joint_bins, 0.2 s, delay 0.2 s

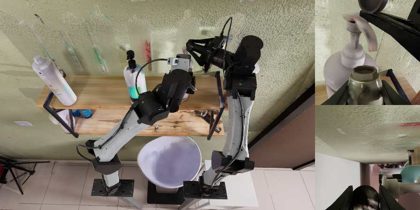R joints -6 92 125 -24 -65 100, 365 -113 591, 51 86 6, -1 8 -100, 27. L joints -59 102 135 -47 -39 -19, 320 -98 517, 93 -32 -19, -29 -94 17, 32. Camera -144 -17 990, 55 3 -83, 2 -100 -2

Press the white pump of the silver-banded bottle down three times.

128 126 132 128 128 123 53 128 128 128 128 128 128 66
